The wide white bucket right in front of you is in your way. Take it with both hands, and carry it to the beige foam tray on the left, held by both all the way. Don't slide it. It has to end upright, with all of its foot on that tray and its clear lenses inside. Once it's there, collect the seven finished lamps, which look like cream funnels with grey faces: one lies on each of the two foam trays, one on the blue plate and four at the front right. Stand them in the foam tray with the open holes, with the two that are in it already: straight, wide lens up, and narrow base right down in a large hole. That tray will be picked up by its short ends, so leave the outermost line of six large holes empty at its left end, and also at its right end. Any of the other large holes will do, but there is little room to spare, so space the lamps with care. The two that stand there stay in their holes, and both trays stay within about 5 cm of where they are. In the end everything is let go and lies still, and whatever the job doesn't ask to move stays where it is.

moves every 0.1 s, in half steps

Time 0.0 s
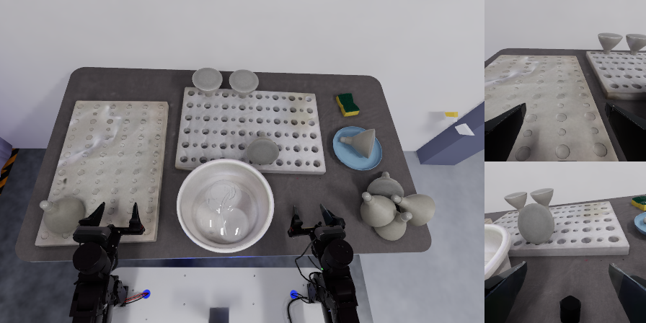C564 R566703312482522596598517514092 L424700311503518598600496498092

R496500498495498504500 L507500499496502495500
R490498498492496507500 L514498498493504492500
R479494494481494514494 L530496495484508485495
R472484495476492521494 L542494493476510479495
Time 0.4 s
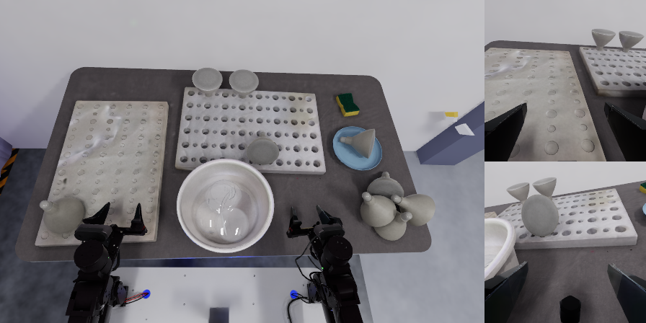C564 R563705311478531592596523515088 L428700310509524597599489494089

R471482494474492525491 L549496492472510477493
R467484492473490527494 L550498491469508477500
R464484492471490528492 L552498489466506477493
R464484492471490528495 L555496489465506478495
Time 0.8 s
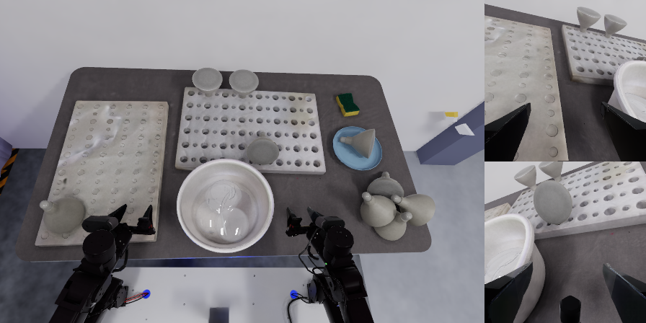C564 R557704309466545583590541515078 L439698308521541589595472490080

R465484491470490526493 L556496488463506482493
R465484491470490526495 L559494488463504485495
R464484492471490528492 L560494487463502488492
R468484494473490527494 L558494487464500489494
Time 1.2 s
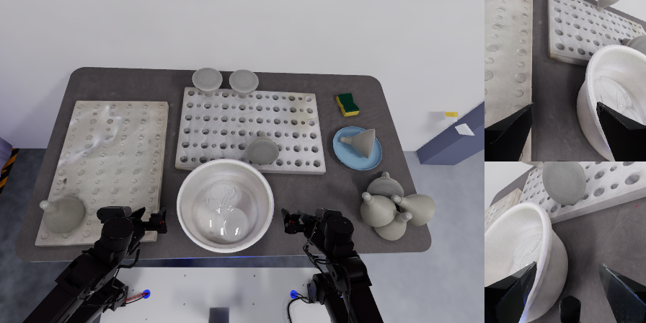C564 R550703306453554569581558510069 L452697306531559575592461493071

R479484497483494517500 L536498492476498494500
R482486500488496513495 L529500493480498499494
R483488502489496512495 L529498496480498502494
R483486502489496512500 L529496496482498500500
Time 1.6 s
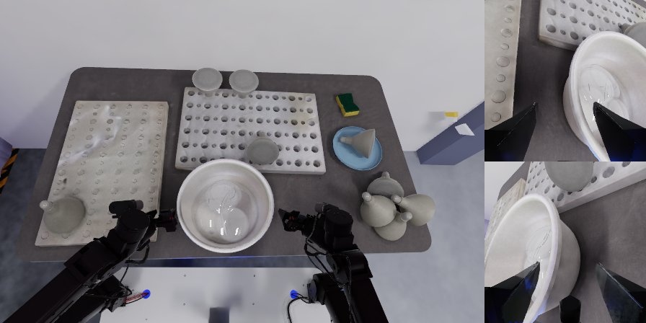C564 R547702305446557561575566505063 L459696304533568565591458499064

R486486502491496511500 L523498496484498500500
R490488504494496508500 L517500495489498502500
R490492506498498507500 L511504501494500502500
R491494511 L507510508497498503500
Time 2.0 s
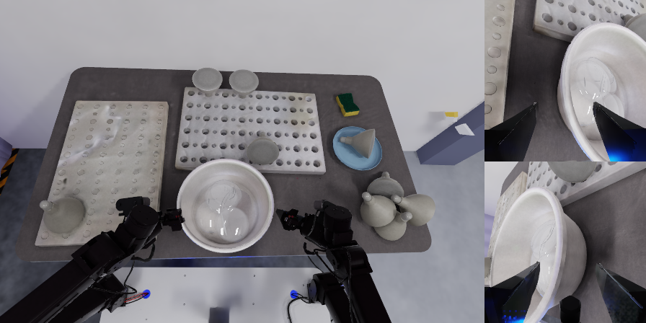C564 R545702305442558557572570502063 L462697304532573560591458502064

R489494515501500504500 L506510510
R490498516 L508508512498500501500
R490498516500500503500 L508508512
R496496514 L504506507
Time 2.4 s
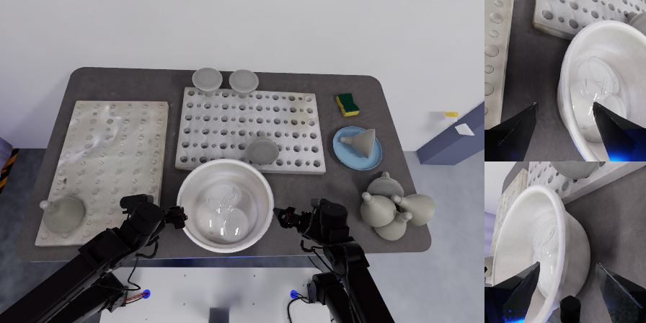C564 R543703306440558555570571501063 L464698305532574559591459503064

R501492510 L502500506
R499490508506502500500 L500502503
R499490508
R501490510
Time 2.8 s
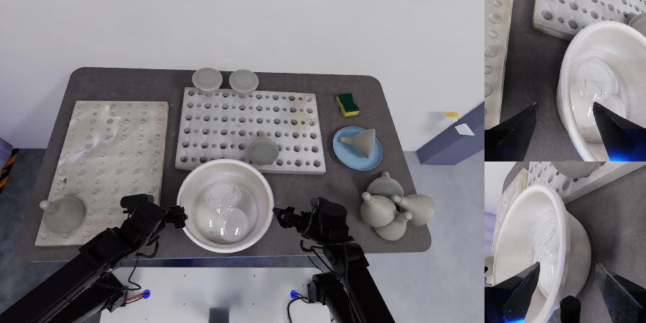C564 R542703306440558555570571501063 L464698305532574560591458503064

R502492509
R501494507
R501494504
R500496503
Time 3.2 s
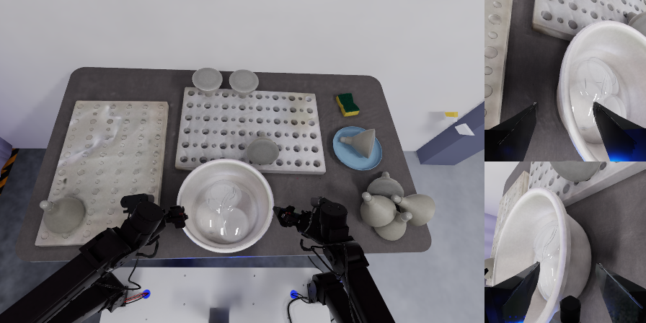C564 R542702307440557556570571502063 L464699306532574560591459502064

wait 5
R494508508500500500495 L502506506
R485514516500500500495 L505514512
R480522520500500500492 L512526519499500498490
R482524519500500500494 L515528524499500498490
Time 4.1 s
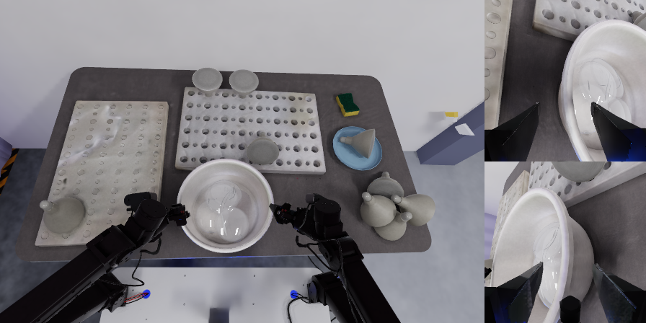C564 R539705310440557556570571503055 L465703308531574559591460503057

R486518515 L516524521499500498494
R486516515501502502494 L513516518500500497493
R488516513501500502494 L512514514500502497494
R491516511 L511512512
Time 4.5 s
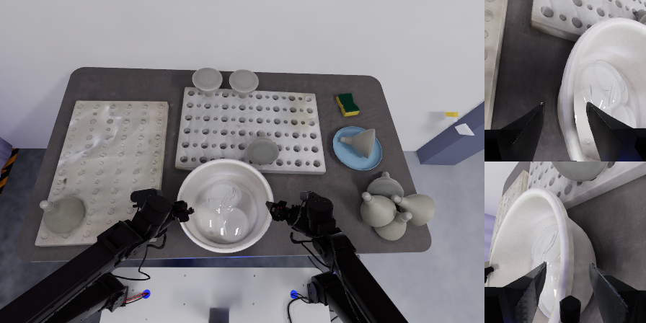C564 R537707313439556556570572503048 L467707312531575559591459504048

R491512508 L509510511
R493510504 L507506505
R495510504499502498495 L507506505
R494514505497502500495 L508508506
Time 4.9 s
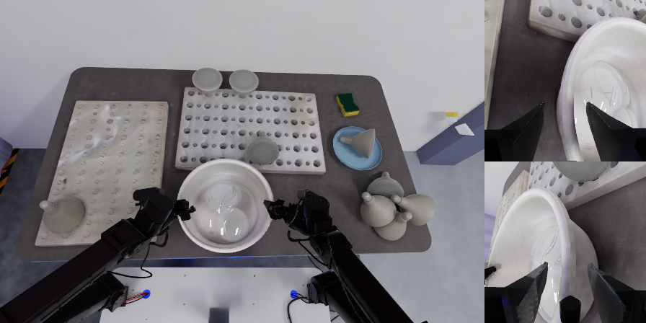C564 R535709314440556556570572503044 L467708313531574559591459503048

R492514507 L508510506
R495512504 L507506505
R498508501 L504502502
R502506499
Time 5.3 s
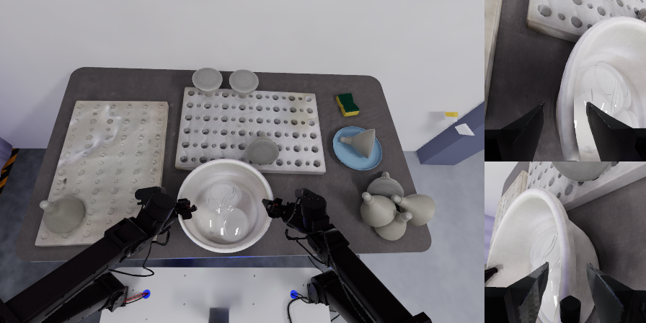C564 R534710315440556556569572503043 L468709314531574559591459503048

R500506497499500498460 L502500499500500500460
R500506497499500498460 L502500499500500500460
R503506497499500498472 L502500499500500500468
R503508497499500498480 L494502500500498503487
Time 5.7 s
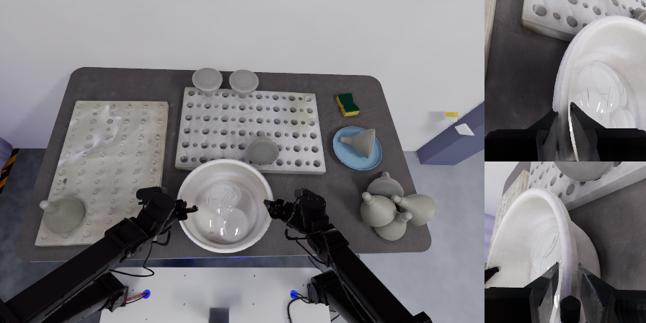C564 R534709315439556556570572504021 L469709314533574559591458501012

R503508497497500500480 L492504499500496503490
R503506497497502500480 L492504499500496503490
R503506497 L493504501500498503490
R504506499 L493504501
R504506499 L493502501
R504506499 L494502500
R504506499 L494502500
R504506499 L496502501
R504506499 L497502500
R504506499
R504506499
R504506499 L496502501
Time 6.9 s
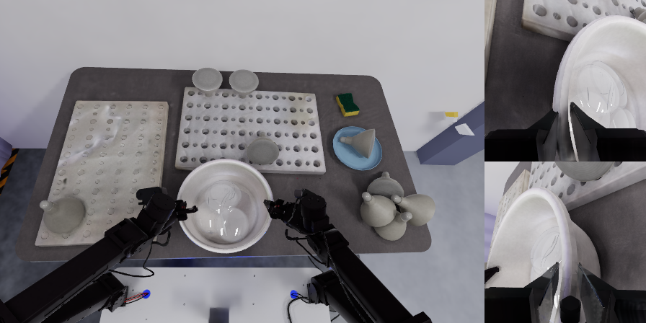C564 R534709315439556556569572505021 L469709314533574559591458501011

R504506499
R504506499
R504506499
R504506499
R502494499499500498490 L500492500
R500482500500500500490 L500482500
R500460500 L498458501
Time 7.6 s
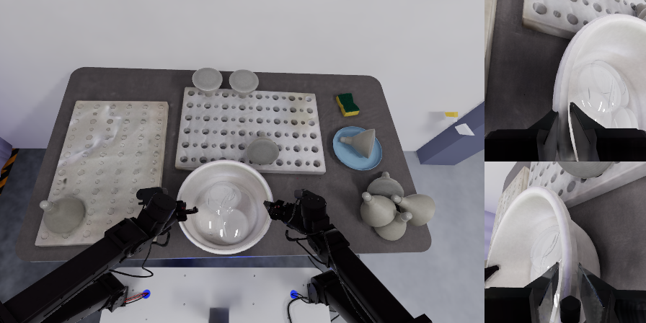C564 R533709313438557554570571504020 L469708313532575557592461501011

R502436506 L501438504
R499414514506504500490 L496418511505498496490
R496406520507506502490 L492410515506496495491
R473418527507506502490 L472422522506498495491
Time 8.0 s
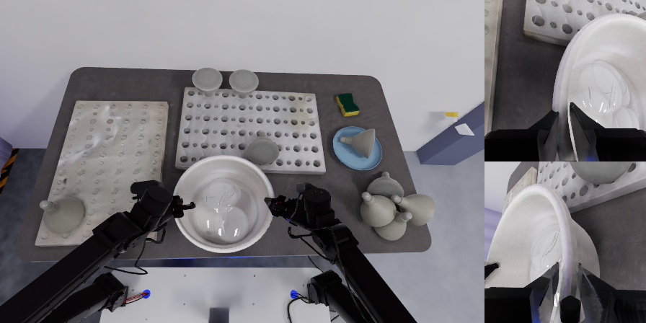C564 R532697314438558552570571504020 L467697313531576556592461501011

R454434532507506502490 L451438529506498495491
R460450530508506503490 L459454526506498495491
R457462535511508504490 L455464531507498496491
R445468543510508502490 L445472538509498495491
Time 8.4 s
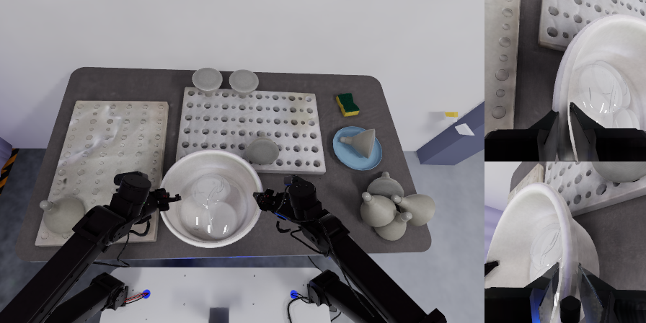C564 R522694316438560550570571503020 L457693316531578555592462503011

R443466547511508504490 L444472539510498494491
R445468546512510505490 L445470540513500494491
R440468547512510505490 L439470543513500494491
R444468549512510505490 L445468543513500494491
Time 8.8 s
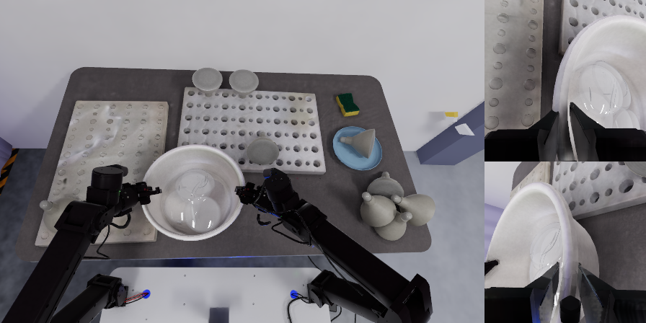C564 R509694320437560549570571503020 L444693320530578555592462504010

R444466549512510505490 L445468543513502494491
R440466550511510504490 L439468546513502494491
R444466549512510505490 L445468543513500494491
R444468549512512505490 L443468544514500495491
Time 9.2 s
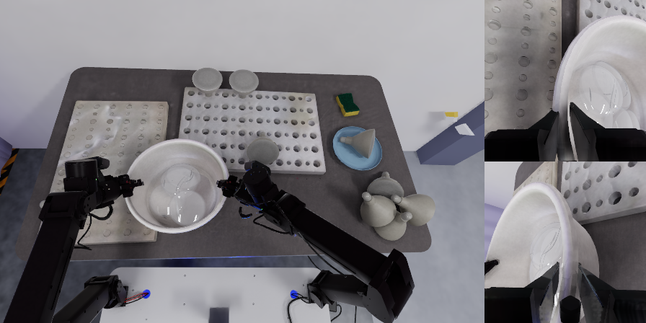C564 R497694325437560549571571503020 L432693325530579554592462504010

R439466551512510505490 L439470546513502494491
R443466550514510504490 L443468544514502495491
R443466550514510504490 L443468544514502495491
R439466551512510505490 L439470546514502495491
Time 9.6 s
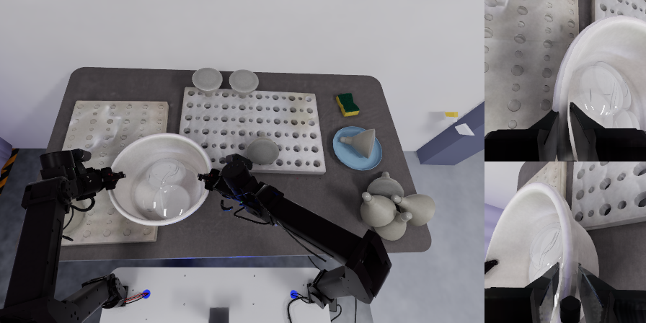C564 R484694330438560550571571503020 L420693330529579554592462505010

R442466549512510505490 L443470544515502492491
R442468546512510505490 L443472542513502494491
R437466550512510505490 L438470544515504492491
R442466549512510505490 L443472542515502492491
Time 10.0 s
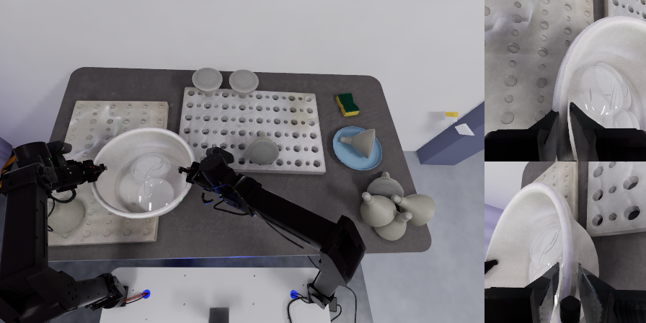C564 R472694335438560550571571504020 L407693335529579554592462505010

R442466549511510504490 L445472543515502492491
R437466550510510505490 L440470544513502494491
R442468546511510506490 L442472543514504495491
R442468546511510506490 L442472543516504494491
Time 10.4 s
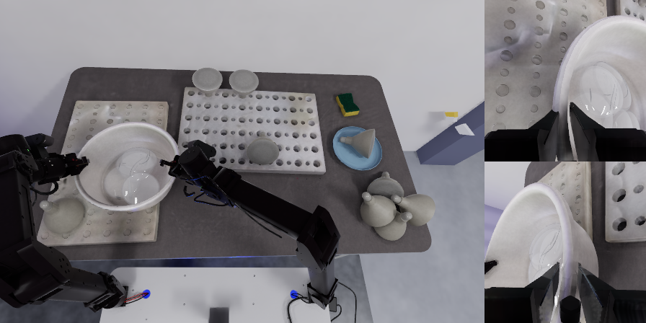C564 R459694339438560550571570503020 L394693339529579554593462505010

R436466548511508506490 L438474544516502494491
R442466546511508506490 L442474543516502494491
R442468546511510506490 L442476543514504495491
R436470548511510506490 L436476545516504494491
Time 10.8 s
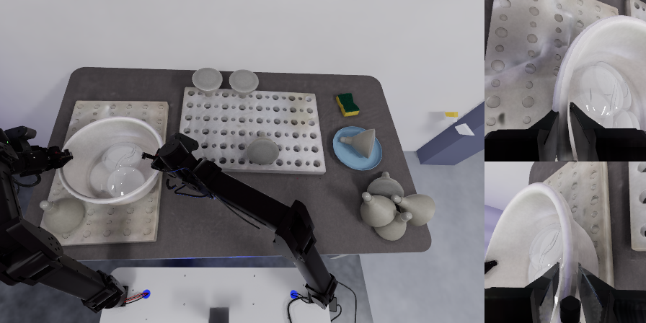C564 R447693345438560551571570503020 L382693344529579554593463505010

R448472543511508506490 L448478541516502494491
R465488536510508505490 L465496533516502494491
R474498534510508505490 L477508531516502494491
R482492531511508506490 L484500530516504494491
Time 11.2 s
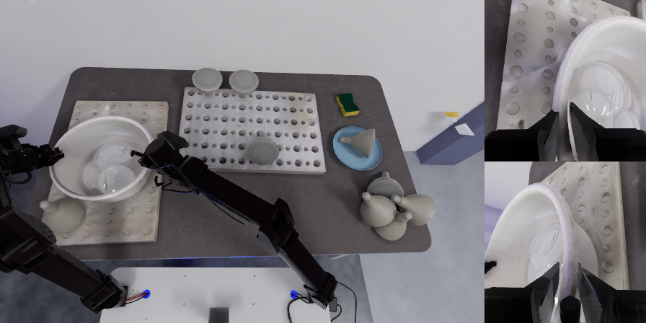C564 R439698347439561550572570503019 L375697347529580553593462506010

R493492528511508506490 L494498527516504494491
R497492527512508508490 L498498525519502494491
R497488527512508508490 L498494525519502494491
R497486527512508508490 L498492525519502494491
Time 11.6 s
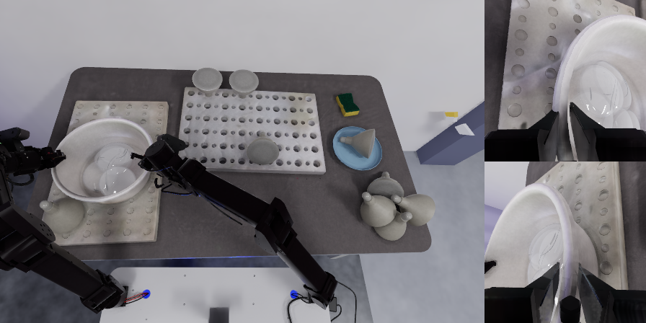C564 R439701347439561551572569504019 L374700347529579553592462505010

R498490525511508509490 L500496524517502495491
R499494523508508509490 L500498521516502494491
R499494520505508509490 L502500520513502494491
R500498518504508507490 L503502519510500494491
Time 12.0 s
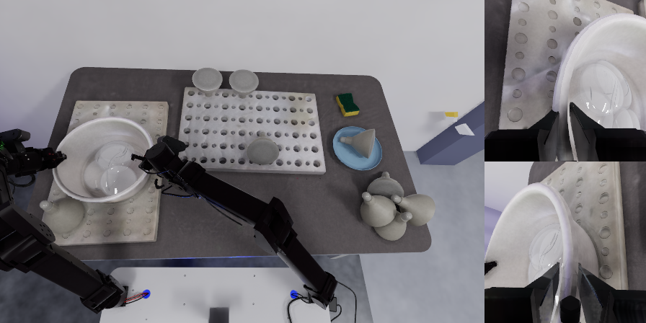C564 R438702348439558553571570506019 L374702348530578556593462503010

R500502518504506507490 L503506519510500494491
R499504517501506507490 L505506517510500494491
R500502516500506506490 L503504516509502492491
R500502516500506506490 L503504516508502493491
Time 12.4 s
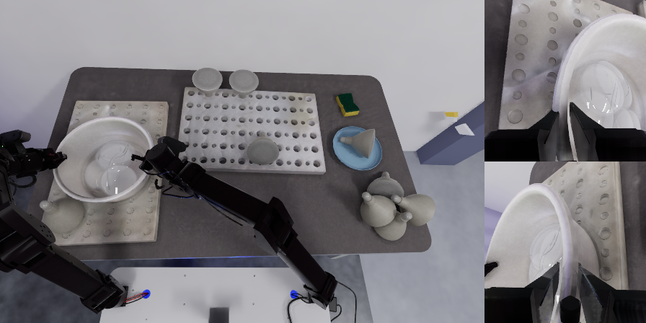C564 R438702349439558554571570506020 L374702348529577557593462503010

R500502516500506506490 L503504516508502493491
R500502516500506506490 L503504516508502493491
R500502516500506506490 L503504516508502493491
R500502516500506506490 L503504516508502493491
R500500516500506506490 L503504516508502493491
R501502513501504504490 L505504514508502493491
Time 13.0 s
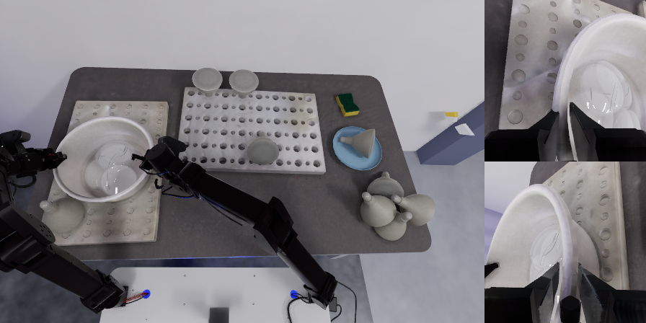C564 R438702349438557554571571506020 L374702348529577557593462503010

R501502513501504504490 L505504514508502493491
R501500513501504504490 L505504514506502492491
R501502510 L505504514505502493491
R502502506 L505504512505502493491
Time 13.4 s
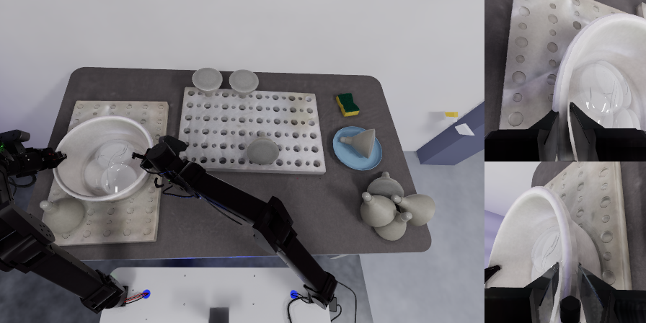C564 R438702350438556555569572505020 L373702349530576558592462502010

R503502503 L505504509505500493491
R503502503 L505504509503500495491
R503502503 L505504509503500495491
L504504507503500495491
L502504509503500495491
L502504509503500495491
L504504507503500495491
L504504507503500495491
L502502509503500495491
L504504507503502495491
R501500502499502498535 L504504507503502495540
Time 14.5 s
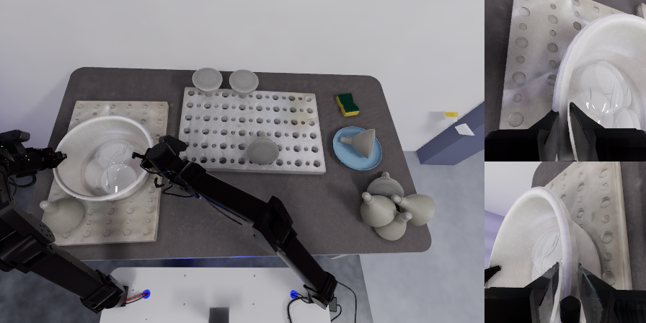C564 R438702351438555556569573504024 L373703349529576558592462503015

R503502500499502498535 L505504509503502495540
R498500491500496497527 L506494510506502495535
R481490472502488499508 L510480515510504496515
R478488472500488500500 L510480515510504496500
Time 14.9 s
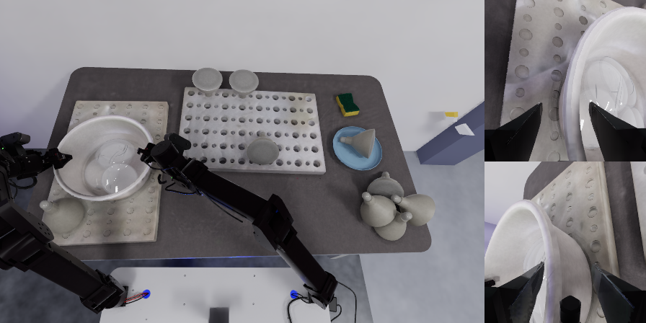C564 R441704354442557558570571500054 L372705348530576557591460505054

R483488478501490502500 L506484510507504499500
R488488486501492502500 L502492506
R495490497 L501496502
R498494501
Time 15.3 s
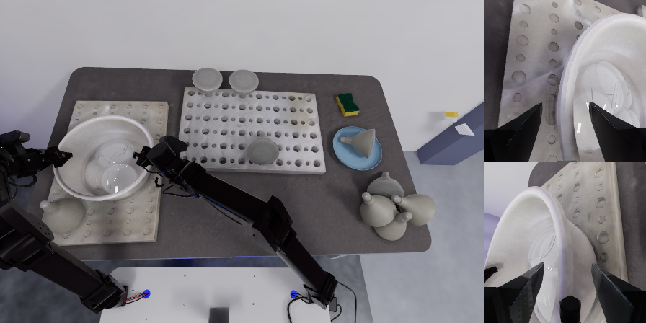C564 R439703351439557556570572503054 L373703349531575558591459504055

hold
R509488489 L494484487500500503500
R517478477500498503500 L486470472497498505500
R535460461 L476446452497498505500
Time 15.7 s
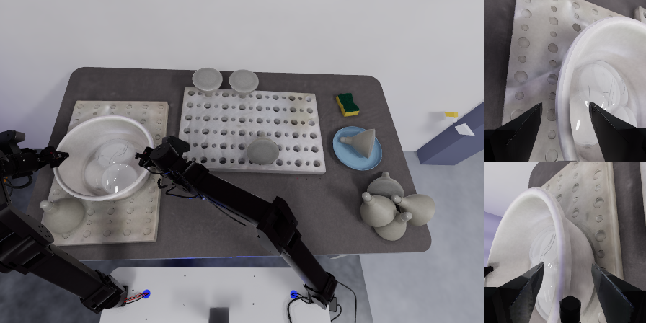C564 R442701348439557555570572503054 L371699347530575559592461503055

R549448449 L471436440
R558452473507494499523 L506442455
R562462498513490497523 L544454475
R567476516514488495512 L563460487497504497500
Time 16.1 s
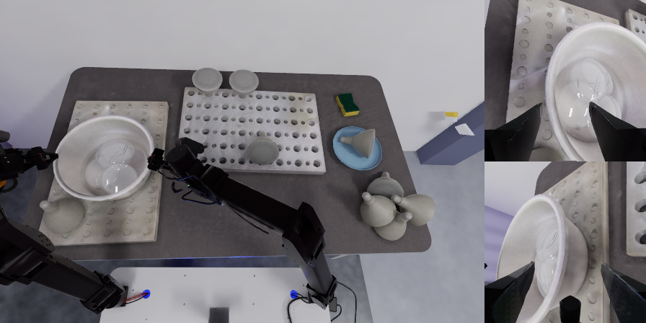C564 R454692344437555555570571510075 L374686340529575559593463502055

R570484519516486494516 L564470491497502497506
R567482516516484494515 L567476494499500498506
R567486516516484494508 L568476499499500498500
R545490511510488496500 L543484500
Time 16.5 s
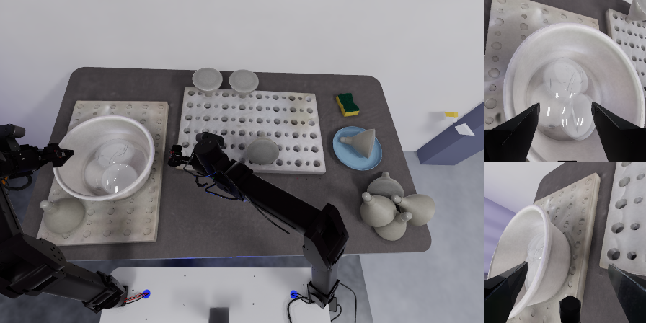C564 R468689348435552554571567521090 L387680340531574559593462499060

R545494506510488496500 L541490496503502500500
R558498500510488496500 L554492492506506500500
R571494502512488495500 L568484493508508501500
R549492505511492498500 L547486496507506499500
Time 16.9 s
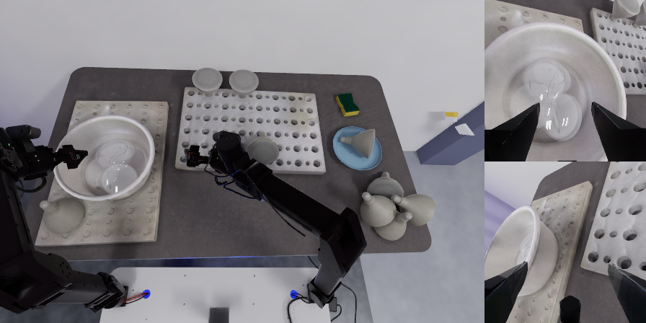C564 R480688349433551554572563529090 L399677339534572561593463492060

R547494502510490499500 L547492493509508498500
R557496501510488496500 L559498488510512499500
R572494506512488495500 L573494486516518500500
R548494503509490498500 L546494492513512499500
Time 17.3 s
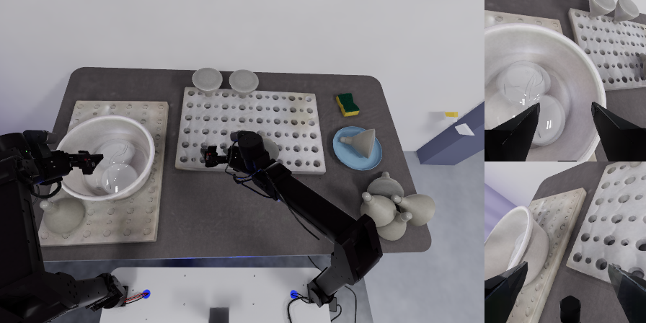C564 R491688350431550553571560537090 L410676336540567563591463481060

R547496499509490498500 L543496491513512499500
R558498497510488496500 L555498487514514501500
R572494503512488495500 L568496483517518501500
R548494500509490498500 L545496490514512501500
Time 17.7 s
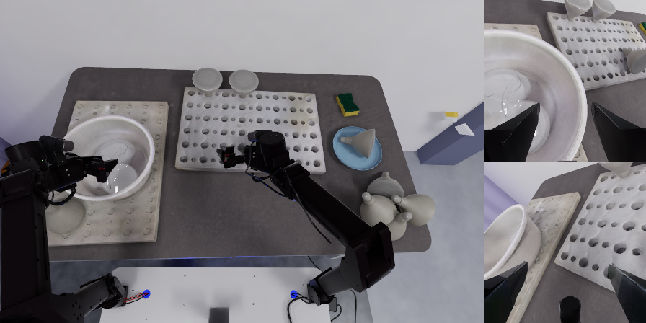C564 R503687351429548552570556544090 L421675334546561564589466468060

R547498496507488496500 L543498491513512499500
R557500495509486495500 L555498489516514500500
R574498499510488494500 L566496484518518500500
R547500496507490496500 L543494491513512499500
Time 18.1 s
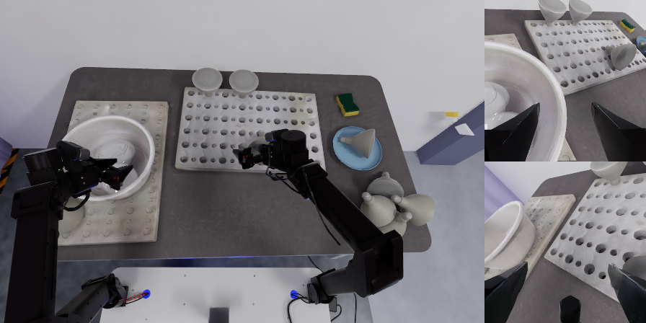C564 R515686351428547550569551551090 L432675331553555565584470455060

R547500496507488496500 L543496491513512499500
R558502497507486496500 L556498488514514501500
R574500499510488496500 L566496484517516501500
R546500494507488496500 L542496493514510501500
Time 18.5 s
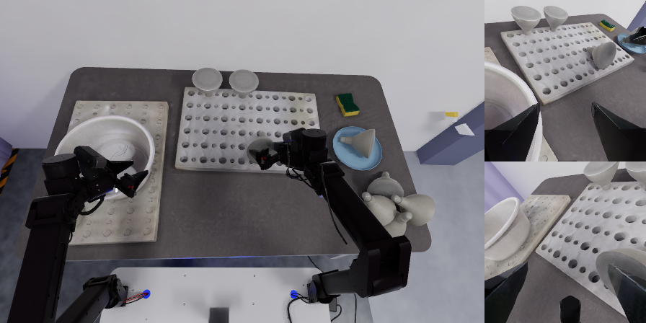C564 R527686352426547549567547557090 L443674328561548563578475443060

R541508496507486496500 L539498493513508499500
R554514501512482495500 L552498489514512501500
R569520509514484495500 L563494487517516501500
R542512503510486496500 L539496495514508501500
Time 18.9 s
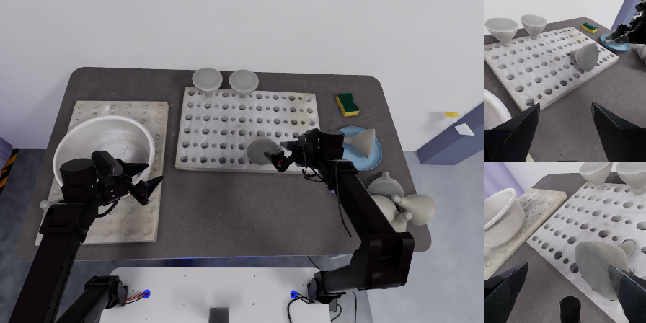C564 R538689354424546546564541565090 L454673325568543560571481433060

R534520502512484495500 L539498495514508501500
R539532508514480495500 L550498491515510502500
R552544513516480494500 L560494487520514501500
R533528508513484497500 L540496494514508501500
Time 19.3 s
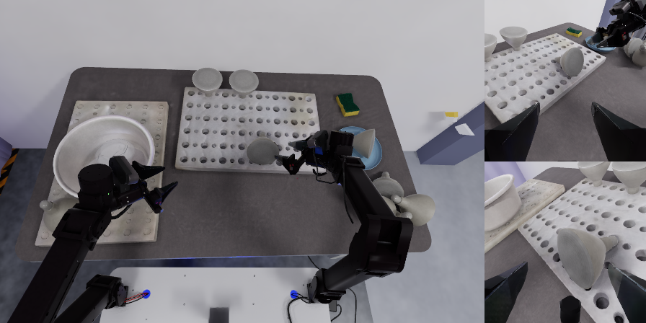C564 R547696356422546543560532573090 L465673322574537556564488424060

R524526506513484497500 L537496497513506499500
R521528508513482497500 L539496495513508499500
R524534509510484496500 L539496495511508501500
R518526505510486499500 L530496498511504501500
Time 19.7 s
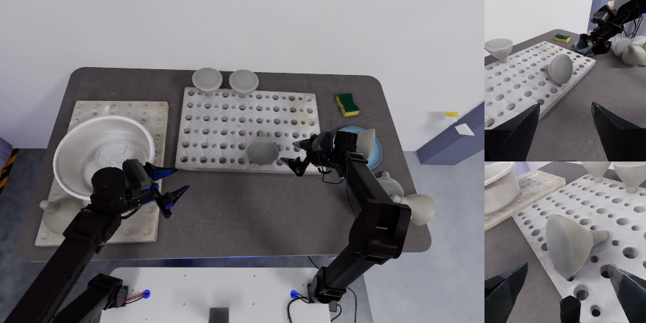C564 R553702359420546540554524581090 L473672320578533552557494418060

R511518504508490501500 L523498499508502501500
R507512502504492502500 L515498502506500500500
R496506501503494503500 L513500502506500500500
R487504501 L510500502506500500500
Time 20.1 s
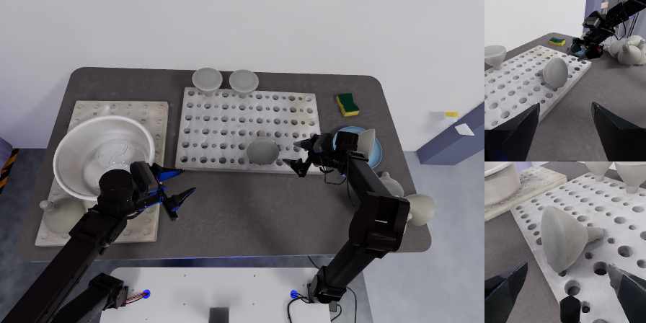C564 R554705360420545539552520583090 L477672318580531551554497416060

R483504502 L510500502
R480508502 L510500502503500500500
R483508502 L510502502503500500500
R486508502497498503500 L508500503504500499500
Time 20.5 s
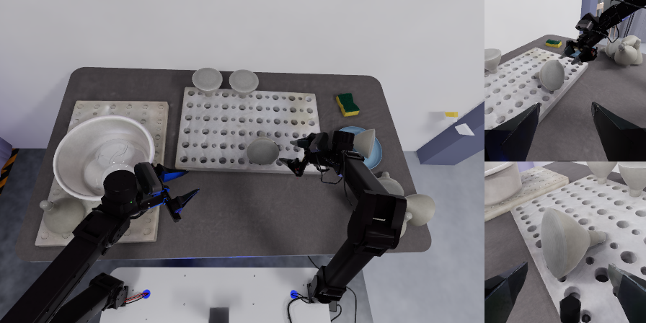C564 R551706361419544538550519584090 L480672318582530549552499415060

R492506499 L502500506
R495504497 L498500507
R496500498 L497502505
L497502505
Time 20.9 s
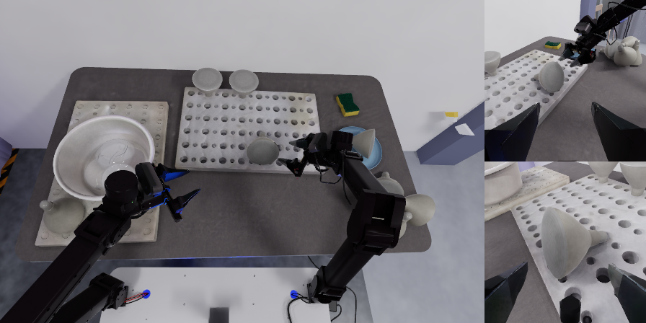C564 R551706361419544538550520584090 L480672318582529549552499414060

L497502505
L495502504
L497500503
hold
hold
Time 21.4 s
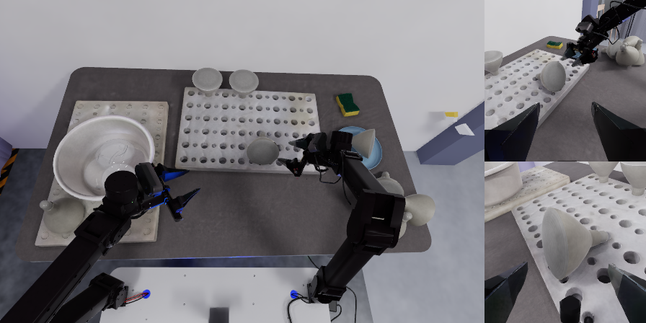C564 R551706361419544537550520584090 L480672318581529550553500415060

hold
hold
R490506504
R481512509
R465522518500504500500
